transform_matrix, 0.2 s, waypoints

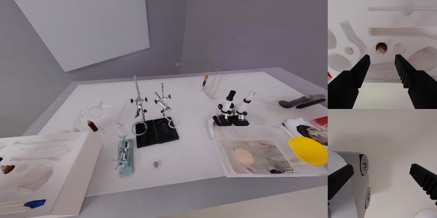R 253 -423 -329, 19 0 -98, -1 -100 0, 82. L 468 623 236, -7 0 -100, 10 -100 -1, 37. Base. Camera 327 0 623, 71 1 -71, 0 -100 -1
right matrix: 0.982 -0.007 0.191 0.253 -0.007 -1.000 -0.003 -0.423 0.191 0.002 -0.982 -0.329; gripper: 0.082
left matrix: 0.993 0.095 -0.068 0.468 0.096 -0.995 0.003 0.623 -0.067 -0.010 -0.998 0.236; gripper: 0.037
base: 0.000 0.000 0.000

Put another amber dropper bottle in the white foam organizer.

right matrix: 0.982 -0.008 0.191 0.253 -0.008 -1.000 -0.003 -0.423 0.191 0.002 -0.982 -0.329
left matrix: 0.994 0.090 -0.055 0.500 0.091 -0.996 0.000 0.607 -0.055 -0.005 -0.998 0.244; gripper: 0.038
base: 0.000 0.000 0.001
